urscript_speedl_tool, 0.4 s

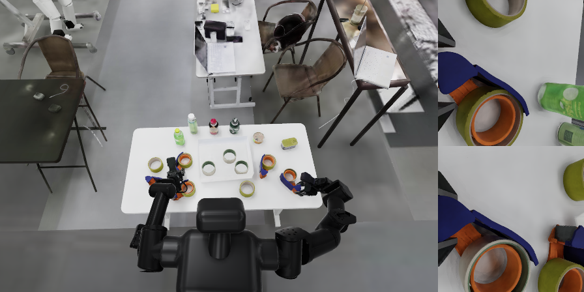R 444 1432 506, -53 83 18, 33 0 94, 44. L -290 1432 626, -14 75 65, 98 0 20, 63. Camera 1474, -2 87 49, 100 2 0

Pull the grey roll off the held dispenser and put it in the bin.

speedl(in_tool([0.086, -0.006, -0.035, -0.05, 0.07, -0.29]), a=5) # right
rq_move(255) # right
speedl(in_tool([0.043, 0.016, -0.111, -0.05, 0.02, 0.06]), a=5) # left
rq_move(1) # left
